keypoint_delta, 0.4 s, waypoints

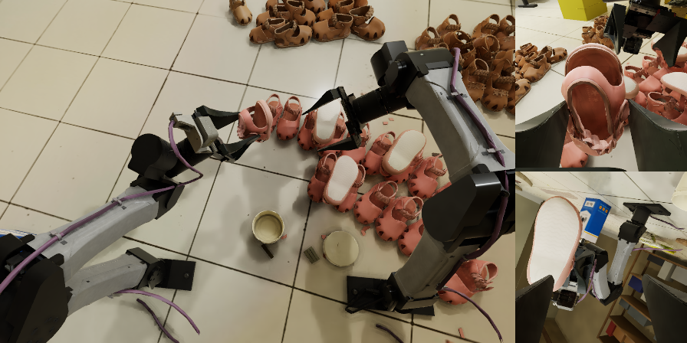R 111 498 279, -79 60 -7, 39 42 -82, 86. L -41 466 276, 88 -17 44, 46 20 -86, 56. Camera 722, -4 94 34, 100 4 0

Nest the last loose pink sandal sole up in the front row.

R476501501483451501459439476 L515507490491491482542496417
